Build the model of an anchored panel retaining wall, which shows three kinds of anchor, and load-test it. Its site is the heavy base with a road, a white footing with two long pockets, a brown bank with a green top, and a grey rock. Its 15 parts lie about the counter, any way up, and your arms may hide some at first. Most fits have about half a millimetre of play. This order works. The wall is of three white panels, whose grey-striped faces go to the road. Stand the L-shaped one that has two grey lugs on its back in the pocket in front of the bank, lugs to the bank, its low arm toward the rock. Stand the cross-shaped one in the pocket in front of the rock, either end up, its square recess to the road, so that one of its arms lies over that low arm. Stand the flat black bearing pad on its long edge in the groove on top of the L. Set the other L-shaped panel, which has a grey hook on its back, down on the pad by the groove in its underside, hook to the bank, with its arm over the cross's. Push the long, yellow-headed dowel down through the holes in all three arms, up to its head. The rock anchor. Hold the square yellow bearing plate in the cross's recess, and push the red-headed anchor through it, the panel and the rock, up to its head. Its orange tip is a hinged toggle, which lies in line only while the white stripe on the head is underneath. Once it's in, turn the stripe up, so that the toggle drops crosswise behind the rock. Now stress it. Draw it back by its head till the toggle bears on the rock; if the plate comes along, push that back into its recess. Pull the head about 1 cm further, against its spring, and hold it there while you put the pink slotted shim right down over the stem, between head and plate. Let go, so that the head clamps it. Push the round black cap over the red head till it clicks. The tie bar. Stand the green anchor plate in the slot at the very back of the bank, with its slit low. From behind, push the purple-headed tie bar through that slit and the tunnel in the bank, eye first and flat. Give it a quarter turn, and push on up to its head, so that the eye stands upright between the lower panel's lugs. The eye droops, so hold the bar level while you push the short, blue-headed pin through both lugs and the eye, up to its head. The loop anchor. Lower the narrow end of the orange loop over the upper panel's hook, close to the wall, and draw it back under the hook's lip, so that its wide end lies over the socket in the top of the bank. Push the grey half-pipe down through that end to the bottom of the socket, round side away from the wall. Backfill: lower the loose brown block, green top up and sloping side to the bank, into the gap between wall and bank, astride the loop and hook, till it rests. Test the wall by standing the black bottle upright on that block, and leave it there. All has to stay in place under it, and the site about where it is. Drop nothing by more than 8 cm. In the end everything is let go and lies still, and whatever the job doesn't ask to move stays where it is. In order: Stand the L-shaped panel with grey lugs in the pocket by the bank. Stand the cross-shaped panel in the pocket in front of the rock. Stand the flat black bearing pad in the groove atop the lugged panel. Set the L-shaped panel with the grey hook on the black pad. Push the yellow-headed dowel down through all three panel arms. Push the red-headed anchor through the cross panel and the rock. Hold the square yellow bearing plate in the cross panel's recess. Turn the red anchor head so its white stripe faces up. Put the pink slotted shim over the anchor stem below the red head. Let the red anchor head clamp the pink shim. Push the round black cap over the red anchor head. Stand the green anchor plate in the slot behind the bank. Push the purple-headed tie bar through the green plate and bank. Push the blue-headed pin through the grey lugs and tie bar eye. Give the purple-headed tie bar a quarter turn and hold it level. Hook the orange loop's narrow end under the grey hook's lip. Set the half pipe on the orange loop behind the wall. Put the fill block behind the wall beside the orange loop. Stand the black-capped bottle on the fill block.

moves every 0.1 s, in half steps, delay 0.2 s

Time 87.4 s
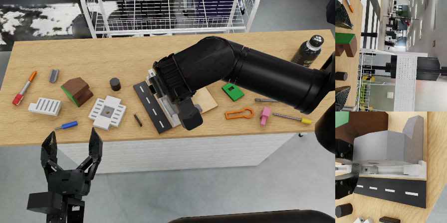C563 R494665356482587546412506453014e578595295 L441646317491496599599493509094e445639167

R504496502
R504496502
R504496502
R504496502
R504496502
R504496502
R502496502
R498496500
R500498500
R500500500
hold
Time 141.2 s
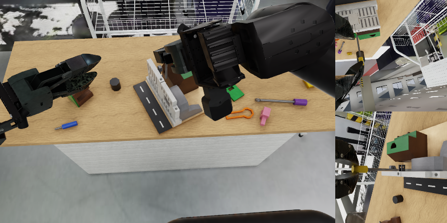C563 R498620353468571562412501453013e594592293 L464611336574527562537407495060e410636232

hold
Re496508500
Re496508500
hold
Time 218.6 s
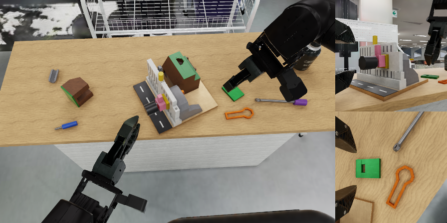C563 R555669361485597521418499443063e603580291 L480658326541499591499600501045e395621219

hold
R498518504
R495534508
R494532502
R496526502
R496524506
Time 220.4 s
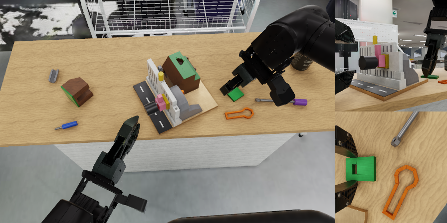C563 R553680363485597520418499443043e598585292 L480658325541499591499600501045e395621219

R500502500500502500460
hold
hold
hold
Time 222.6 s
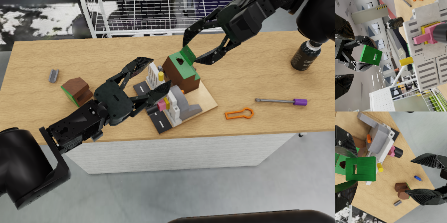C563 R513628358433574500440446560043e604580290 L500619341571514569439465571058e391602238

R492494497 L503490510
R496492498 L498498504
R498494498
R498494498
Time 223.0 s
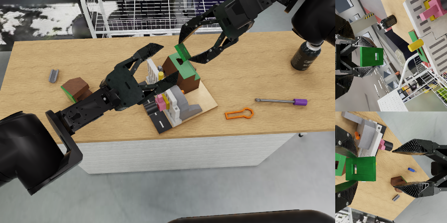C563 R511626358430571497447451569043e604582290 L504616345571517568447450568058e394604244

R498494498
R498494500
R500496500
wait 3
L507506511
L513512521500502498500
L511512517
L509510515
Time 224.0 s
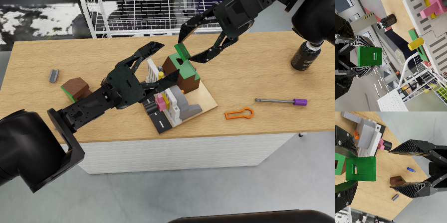C563 R510625358430571497447451569043e604582290 L505616347571517568447450568058e395604245

L513506511
L511504511
L509502511
L509504509
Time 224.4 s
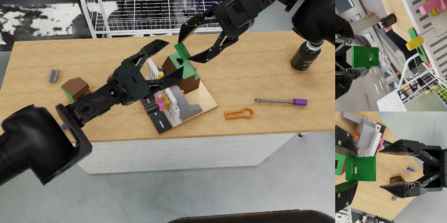C563 R511625358430571497447451569043e604582290 L507617350572516568447450569058e397607248

L509504509
L509504509
L506502504500500502460
L502502502500500502460
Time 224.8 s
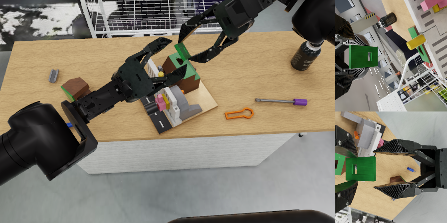C563 R511625358430571497447451569043e604582290 L509618352572516568447450569058e399608251

L500500500500500500460
L500498500500500500460
L500498500500500500460
L500498500500500500460
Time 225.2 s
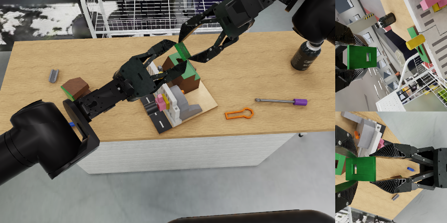C563 R511625358430571497447450569043e604582290 L510618352572517568447450569041e399608251

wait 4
R500502498500500500515
R500502498500500500515
R498500500500500500513
R500500502500500500506
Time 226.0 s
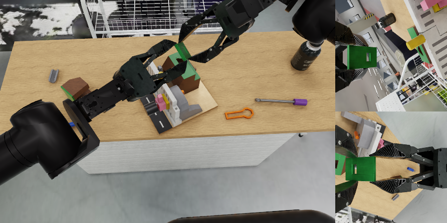C563 R511625358430571497447451569047e604582290 L510618352572517567447450569041e399608251

hold
hold
hold
hold
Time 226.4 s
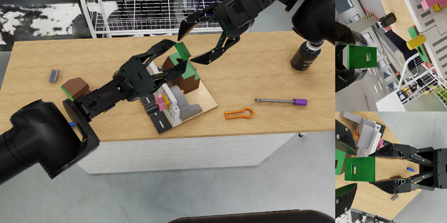C563 R510625358430571497447450569056e604581290 L510618352572517567447450569041e399608251

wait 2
R518482501
R536464502
R568458505501512492500
R588466500501524484500
R605500487499530478491 L504506506492500501490
R610530479500534474491 L505510514484500505490
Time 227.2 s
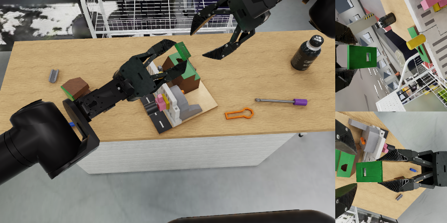C563 R521620358433574500449454573056e610578286 L510618352572517568447450569041e400608252

R610552475498536474488 L512514529479500509490
R604554475498534474491e560510446 L517520543475498510490
R604562475498532474490e549518451 L524532556467498514490
R598564472497532478493 L526542564463498516490
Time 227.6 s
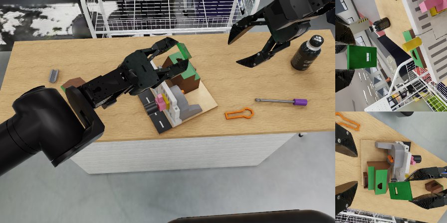C563 R545627356450585515463463585046e626574275 L512622356571529564450457575041e404606258

R600570477498532476490 L525546570461498515490
R600574477498532474492 L523554572461498515490
R596574480498534476491 L519558571461496515490
R594578480498534476494 L513566569459494517490
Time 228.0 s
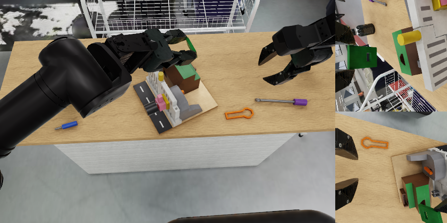C563 R567641351471593523479470593036e634577267 L518631368566553553454474585041e419601274

R587586484498532476500 L504566558463494516490
R583590483496532476500 L497564548467496516490
R559580492497526480500e487534517 L486560527475496512490
R538568499497520484500e480536523 L481550511481496509490
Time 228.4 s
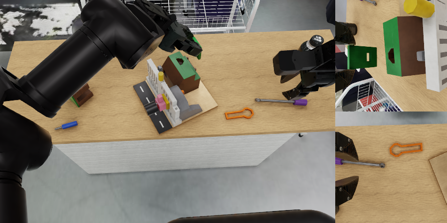C563 R586657348495596527498473596029e635580264 L523643379559572536455493589041e441593287

R516538501498512494500 L482532503490496505490
R506512502 L496510502
R502498504 L500500502
hold
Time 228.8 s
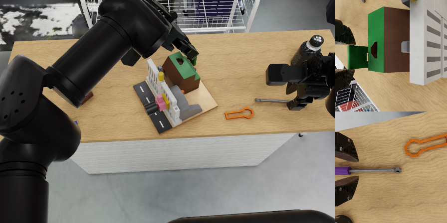C563 R593668348506597525507475597029e633585268 L521651382554579528453500588041e453590289

hold
hold
hold
hold
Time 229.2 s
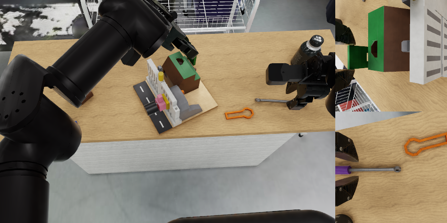C563 R593668348506597525507475596029e633585268 L521651382554579529453500588041e453590289

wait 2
L498500496500502500490
L496500494
L494506496500502502490
L494514498
L496516498498502504490
L496516498
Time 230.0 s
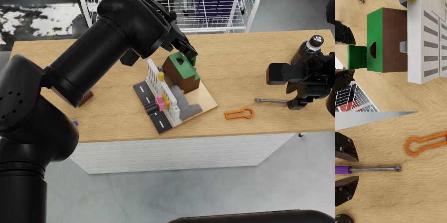C563 R593668348506597525507474596029e633585268 L520652381554579528454500589041e453590289

L498510500
L498508502
L498510500
L498512500
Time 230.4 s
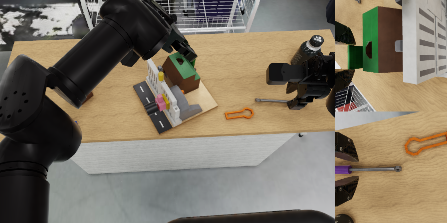C563 R593668348506597525507474596029e633585268 L520654381553580527455500589041e454590289

L498514500500498502490
L498514500
L500512496
L500510498498500502490
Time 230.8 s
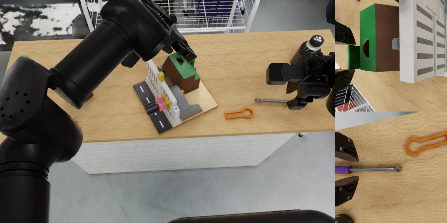C563 R593668348506597525507474596029e633585268 L520655381553580527455500589041e454590289

L500512500e512494501
L500510500
L498510500
L500508500
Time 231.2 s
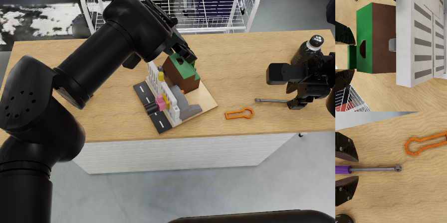C563 R593668348506597525507474596029e633585268 L520657381552581526454500589041e455590289

L500510500498500502490
L500508498
L500504498
hold
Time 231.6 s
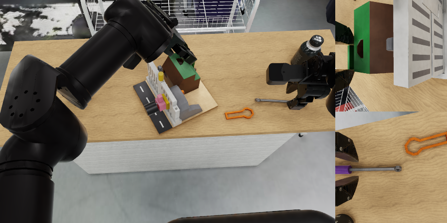C563 R593668348506597525507474596029e633585268 L520658381552582526455501589041e456590289

hold
hold
hold
R500518504 L500502500500500500517
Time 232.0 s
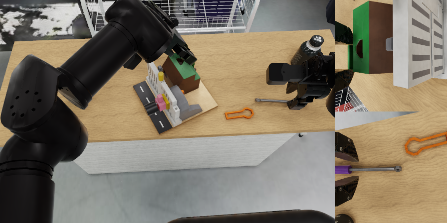C563 R593668348506597525507474596029e633585268 L520658381552582526455500589041e456590289

R501536508 L500502500500500500517
R501544508 L496496498500500500515
R501540508 L494490498500500500507
R500528506 L490478497
R498516502 L488472497
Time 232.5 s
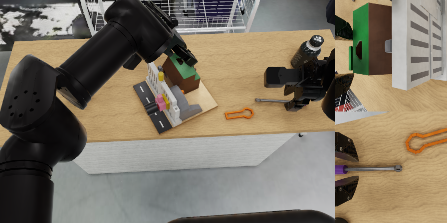C563 R594674350507597525508474596029e632587269 L520658380552582525455501589056e456590289

R498508502 L488472499
R496506502 L492478499
R496504502 L494482500
R496504502 L494484500
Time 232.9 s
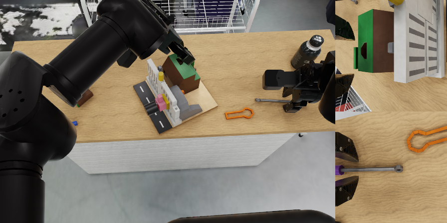C563 R595677350507597525508474596029e631588269 L517654379552582525455501589056e452588289

R496504502 L494484502
R496504502 L494482502
R496504502 L494484500
R496502502500498500471 L496490502
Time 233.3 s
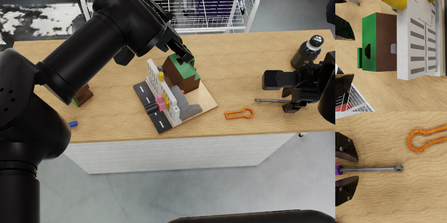C563 R595678351507597525508474596029e631589269 L516651379552582525455501589056e450587289

R496502502500498500471 L500496502
R496500500500498500480
R496500500500498500495
R496500500500498500495 L498498504
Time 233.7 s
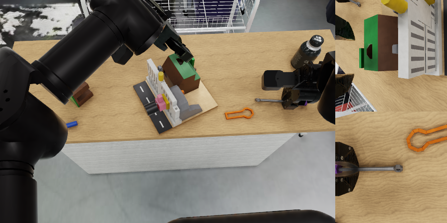C563 R595679351506597525508474596006e631589269 L516650378552582525455501589056e449586289

R498500500500500500495 L498498504
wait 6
R500484500 L490480495500500502500
R500470500 L481458491500502506500
R497452510506496500495 L456452473497504508495
R493446518512492501495 L433462457495506510495
R472454536522486505495 L407480448495506512492
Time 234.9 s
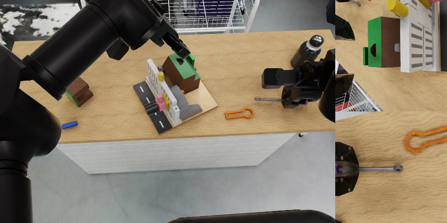C563 R594675351506597525507474596006e631588269 L512644377550583525455500589056e445583288

R454464555528482508495 L402490439495506514494
R446478561528480508495 L396504435493506514493
R444488562528480506495 L400510435493508512495
R442494564528482506495 L398518437495506512494
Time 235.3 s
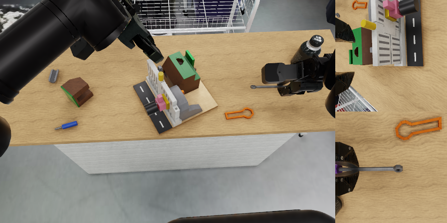C563 R587667359499591541498459591006e632587268 L492640367543588521458499591049e429578283

R440498564526482506495 L398522437495506512495
R440500564526482506495 L400526435495506512494
R442502562526484508495e479536515 L400530437495506512495
R440506558526484508495e477540515 L402534437493506512493
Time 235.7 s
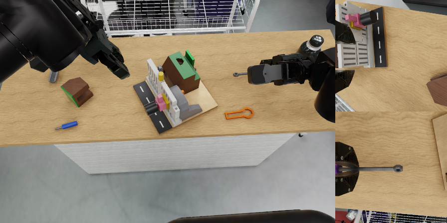C563 R573665373488581557487442580006e629590271 L470643355537592516461499592042e413577273

R438508558526484508495 L402538437493506512495
R436508554526484506495 L404544439493506512500
R436508554526484506495 L406548440493506512500
R437510542522484505495 L414558442493506512500
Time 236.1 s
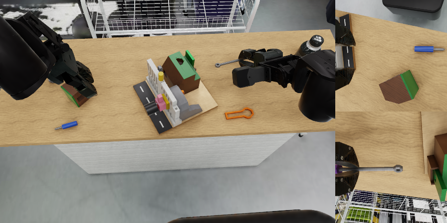C563 R559666385475568569481426565006e624597275 L448649343529595512464499593036e401577261

R444510532520486503495 L419564447493506512500
R453506517516490503495 L447568458493504508500
R460506501512492503495 L470568472494502506500
R480502499508496501495 L489542485496502504500
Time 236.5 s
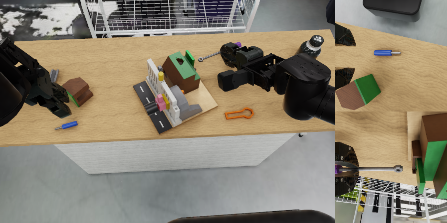C563 R545666393464555576478416550007e617602279 L430660333521597508468499595035e394579251

R496504500 L497516492
L502504498
L502504498
L502504498
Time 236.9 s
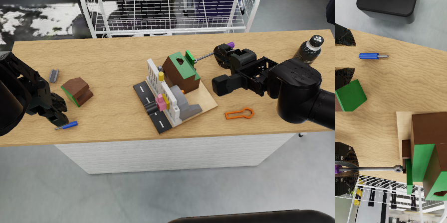C563 R541667393462551577477414545007e616604279 L427667331519598506469500595035e393581250

L502504496
L500502498
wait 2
R500498500500498502495
R500498498502496502495
R498498498
R492500495
R486500493
R486500493
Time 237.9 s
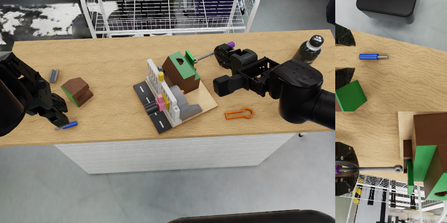C563 R541667393461550577477413544007e616604279 L428667331519598506469500595035e393582250

R490500493
R488500493
R488500493
R488500493
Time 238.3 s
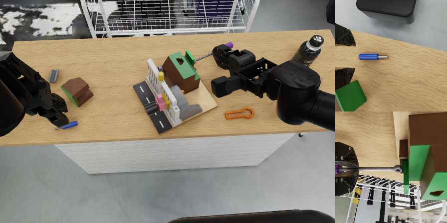C563 R540667392461550577477413544007e616604279 L428667331519598506469500595035e393582250

R488500493
R484500493
R482500493
R479500489
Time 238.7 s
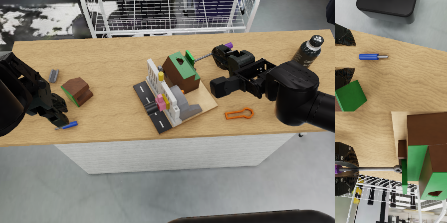C563 R539667391462550578477413544007e616604279 L428667331519598506469500595035e393582250

R475498486
R473498486
R471498486
R467498484
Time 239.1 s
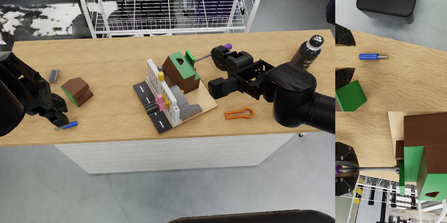C563 R539667391462550578477413545007e615604279 L428667331519598506469500595035e393582250

R465500484500494502495
R461500481494494500495
R461500481486494497495
R482496493488498495495
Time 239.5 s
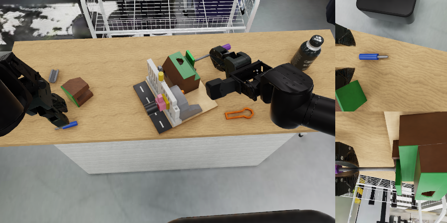C563 R536667389462551578477414545007e614604280 L428667331519598506469500595035e393582250

R486494495483498491495
R484498493475498488495
R486494495483498491495
R488494497483500491495
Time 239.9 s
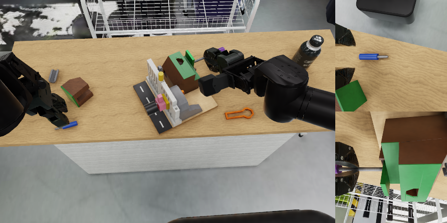C563 R532667387465562570472422556007e611602283 L428667331519598506469500595035e393582250

R488498495475500488495
R488494497483498491495
R492494499483500491495
R490500495475500488495
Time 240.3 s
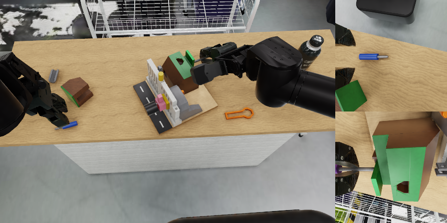C563 R529667386470575559466434567007e605597287 L428667331519598506469500595035e393582250

R488494499482500493495
R494494502483500491495
R492500497475500488495
R490494501482500493495e457494513
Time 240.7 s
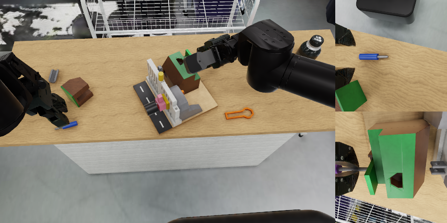C563 R528667385476585547463447576007e598594291 L428667331519598506469500595035e393582250

R496494502483502491495
R490500495475502488495
R488496499482500493495
R500496506488502495495
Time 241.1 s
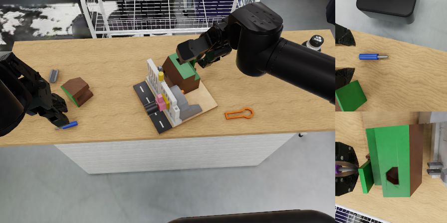C563 R525667383483593533460463584007e588592294 L428667331519598506469500595035e393582250

R502498502486502495495
R496496502492500497495
R504496504
R504498502
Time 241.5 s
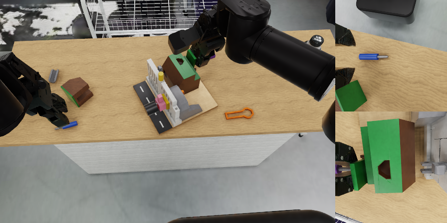C563 R524667383487596523459474587007e577590296 L428667331519598506469500595035e393582250

hold
hold
hold
hold
hold
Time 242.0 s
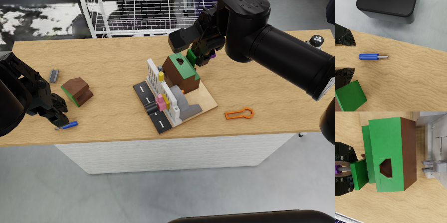C563 R524667383487597523459474588007e576590296 L428667331519598506469500595035e393582250

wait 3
R500498500502500500527 L504520500
R500498500502500500527 L508538503500500502500
R498498500500498500522 L510544501
R500496498500500500509 L510536501498500502500
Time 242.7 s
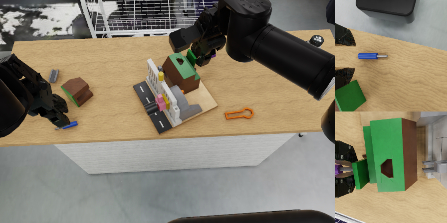C563 R524667383487596523459474587016e577590296 L428670331519598506469500595035e394582251

R500496498 L506526500
R500488496 L504516500
R500484494 L500512500
R500482494 L502510500
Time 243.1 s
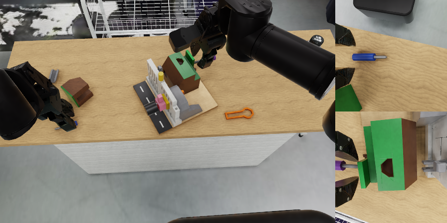C563 R524666383487596523459474587031e578589296 L429676331518598505469501595035e395584254

R500486494 L502508500500500502500
R500486494 L504506502
R500484494 L504506502
R500486496 L502508500
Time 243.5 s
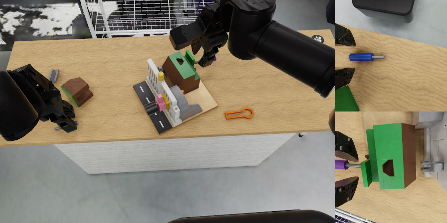C563 R525663382487596523459474587031e579588296 L430678331517598505469501595035e396585254

R500492498 L500504500500500500464
L500502500500500500464
L500500500500500500474
L500500502500500500490
